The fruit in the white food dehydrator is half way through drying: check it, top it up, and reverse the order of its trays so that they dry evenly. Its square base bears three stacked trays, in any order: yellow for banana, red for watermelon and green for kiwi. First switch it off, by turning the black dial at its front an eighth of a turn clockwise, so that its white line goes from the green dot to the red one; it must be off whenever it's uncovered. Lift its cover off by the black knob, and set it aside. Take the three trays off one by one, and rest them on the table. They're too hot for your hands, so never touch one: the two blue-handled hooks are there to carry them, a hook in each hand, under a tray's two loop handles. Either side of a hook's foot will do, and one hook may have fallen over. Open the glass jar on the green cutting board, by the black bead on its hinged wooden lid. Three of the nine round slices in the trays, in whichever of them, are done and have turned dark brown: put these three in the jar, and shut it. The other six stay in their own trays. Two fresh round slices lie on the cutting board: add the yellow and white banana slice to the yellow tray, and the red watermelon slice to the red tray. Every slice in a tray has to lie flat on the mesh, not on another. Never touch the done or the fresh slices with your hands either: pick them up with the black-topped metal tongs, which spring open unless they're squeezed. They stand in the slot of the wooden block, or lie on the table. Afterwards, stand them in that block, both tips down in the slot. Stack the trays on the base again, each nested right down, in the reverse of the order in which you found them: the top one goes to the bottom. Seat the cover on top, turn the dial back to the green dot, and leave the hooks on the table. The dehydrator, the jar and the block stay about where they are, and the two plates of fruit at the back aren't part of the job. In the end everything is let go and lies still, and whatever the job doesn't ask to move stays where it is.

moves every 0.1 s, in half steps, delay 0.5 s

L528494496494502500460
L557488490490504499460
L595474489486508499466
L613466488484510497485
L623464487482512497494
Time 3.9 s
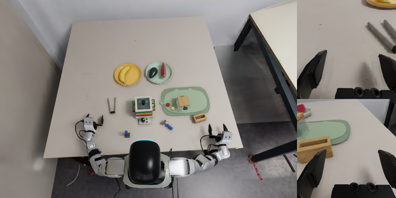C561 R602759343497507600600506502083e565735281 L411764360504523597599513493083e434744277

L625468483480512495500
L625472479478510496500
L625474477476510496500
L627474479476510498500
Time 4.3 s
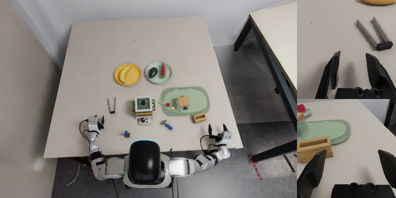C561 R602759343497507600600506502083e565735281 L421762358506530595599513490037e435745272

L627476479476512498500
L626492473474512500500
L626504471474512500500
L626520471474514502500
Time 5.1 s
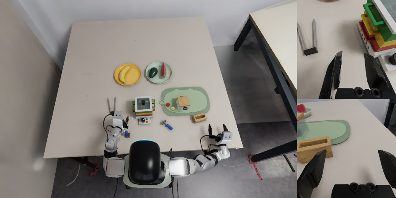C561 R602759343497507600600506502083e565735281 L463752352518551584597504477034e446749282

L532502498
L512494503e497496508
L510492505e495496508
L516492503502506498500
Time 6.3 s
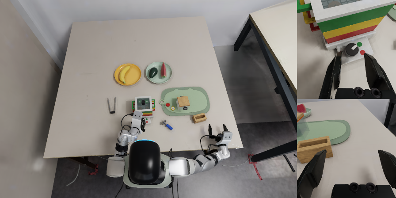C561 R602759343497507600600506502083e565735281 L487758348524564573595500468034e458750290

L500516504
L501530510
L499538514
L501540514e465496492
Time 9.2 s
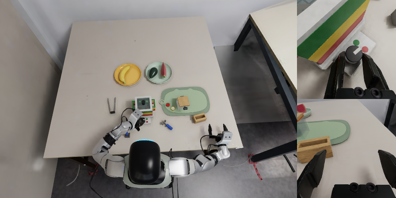C561 R602759343497507600600506502083e565735281 L488766351560564548562501422026e433735296

hold
hold
hold
hold
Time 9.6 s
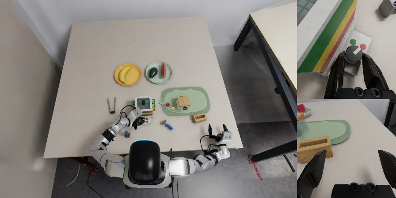C561 R602759343497507600600506502083e565735281 L489766351569564534544501410026e432731299

L502498500500500498514
L502498500500500498506
hold
L494496506
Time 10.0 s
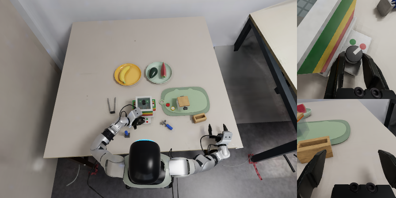C561 R602759343497507600600506502083e565735281 L489766352570564532541501409026e432731300

L496496504
L496496504
L496498504
hold
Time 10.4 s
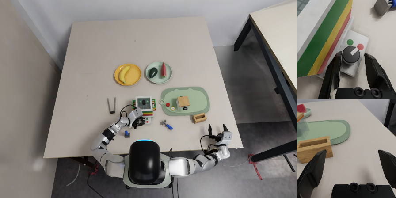C561 R602759343497507600600506502083e565735281 L489766351570564531540500408034e432731300

hold
hold
hold
L498484496
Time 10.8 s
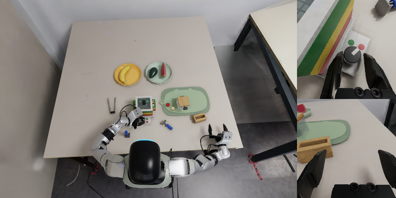C561 R602759343497507600600506502083e565735281 L489766351570564531540501408032e432731300

L496464494
L489454483498498502524
L484448475500496500524
L465462486502480500513
L448484498498466500500
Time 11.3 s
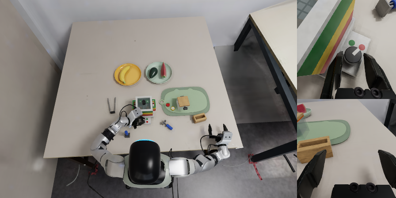C561 R602759343497507600600506502083e565735281 L489766351570563532540501409032e432730300

L425498513496450500500
L409500523498440500500
L402502527498434502500
L402502531498432502500
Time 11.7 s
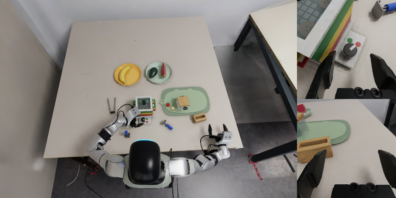C561 R602759343497507600600506502083e565735281 L485759349569564534544500410055e428727298

L403502539498432502500
L405506543496430502500
L403510551494428502500
L406514555494430502500
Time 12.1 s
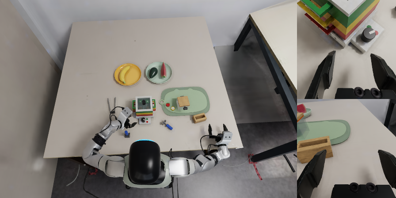C561 R602759343497507600600506502083e565735281 L472760350555566551569498428055e424728291

L408508563496430502500
L411506567496432502500
L424508556494440502500
L433508545494450504500
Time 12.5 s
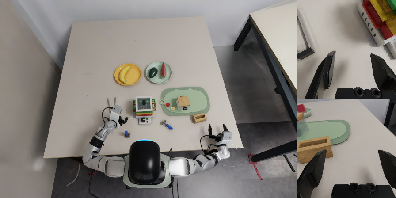C561 R602759343497507600600506502083e565735281 L456760357529567568593499462055e425731288

L458504527498470504500
L477498514500486506500
L492494507502496506500
L501492508
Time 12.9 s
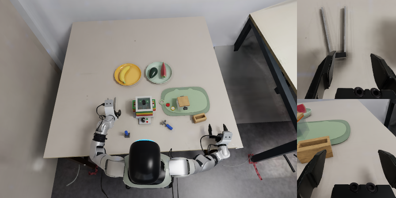C561 R602759343497507600600506502083e565735281 L441762368500569572600497503055e430734294

L501490508
L500490506
L502492506
L502494504
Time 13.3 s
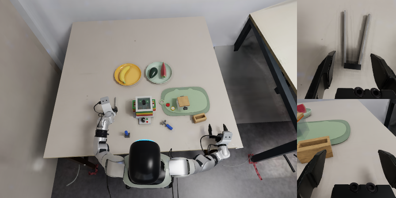C561 R602759343497507600600506502083e565735281 L435764371487571569598498520055e434734298

L504496502
hold
hold
hold
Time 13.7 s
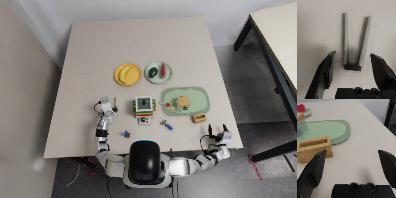C561 R602759343497507600600506502083e565735281 L434764372486571569598499521055e434734299

hold
L503520508498506498500
L505538516498510498500
L499542520498508500500
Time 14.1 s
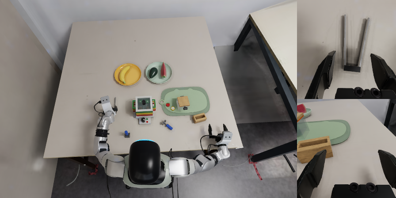C561 R602759343497507600600506502083e565735281 L435763372485570570598500521055e434734299

L495534518
L495526518
L495522518
L493512513
L494506506
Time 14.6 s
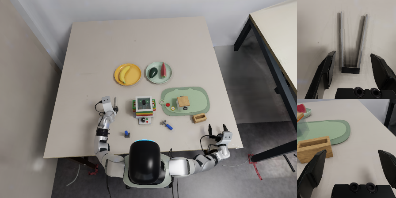C561 R602759343497507600600506502083e565735281 L436767374488571570599500517055e435734300

L496500502502500500477
L496500500502500500477
L498500500500500500487
hold
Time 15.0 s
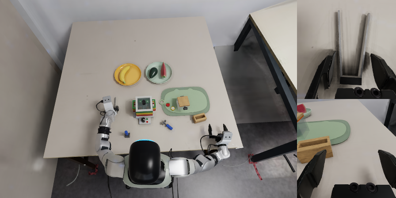C561 R602759343497507600600506502083e565735281 L435771377489571569599500516055e436733302

hold
hold
L498502500500500500506
hold
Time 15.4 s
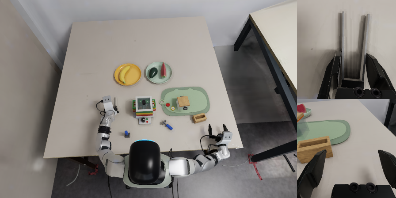C561 R602759343497507600600506502083e565735281 L435771377489571570599500516036e437733302

hold
hold
L500476498
L500450496
L507432481502508498500
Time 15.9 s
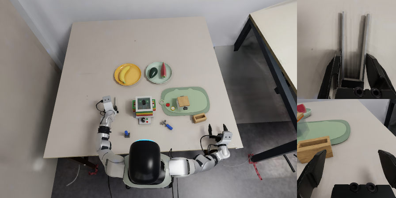C561 R602759343497507600600506502083e565735281 L435771377489571570599500515036e436733302

L518428471504514496500
L526424440502524496500
L532426413498530496500
L547422400500542496500
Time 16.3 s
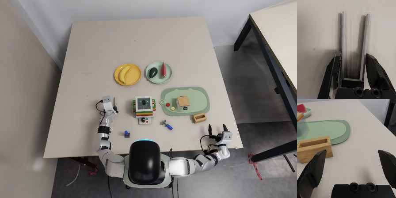C561 R602759343497507600600506502083e565735281 L434770377488571569599501516036e436733302

L563422397502548494500
L585446400502556494500
L601462400500562494500e466472450
L612480408500564496500e471472458
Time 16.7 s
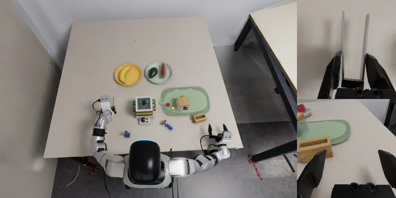C561 R602759343497507600600506502083e565735281 L435758370493571570600502508036e430731298

L620490411500564496500
L630504412497566492500
L622506411496564496500
L620524419494564498500e503496516
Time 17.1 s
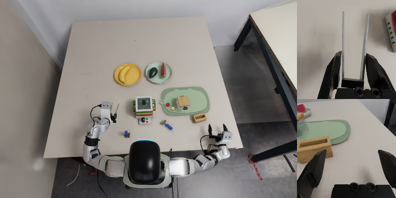C561 R602759343497507600600506502083e565735281 L444747353513571569598501480036e424728289

L625534429496562498500e514504533
L619556455498554498500
L616572474498546496500
L600586491498538502500
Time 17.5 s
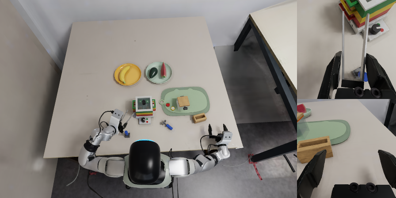C561 R602759343497507600600506502083e565735281 L464745339538570561583502445036e421726286

L585592504498532506500
L563580507500522504500
L546568505500516502500
L526554500500508500500
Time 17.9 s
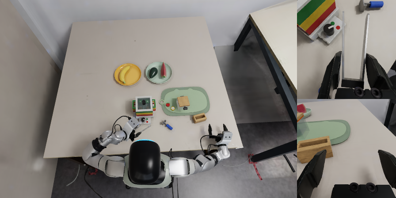C561 R602759343497507600600506502083e565735281 L486750328559569542558500418036e425729291

L514542501
L508522499
L506510496
L504504494
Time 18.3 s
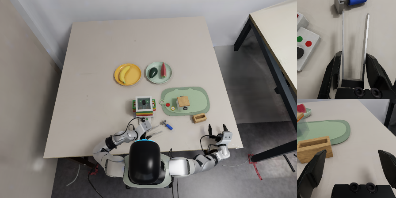C561 R602759343497507600600506502083e565735281 L500764329565570530542500409036e434736296

L504502494
L504502494
L504504494
L504502496
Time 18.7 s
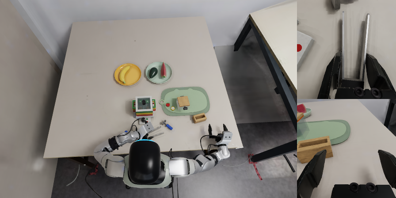C561 R602759343497507600600506502083e565735281 L502770330565571529539502408036e435737296

hold
hold
hold
hold
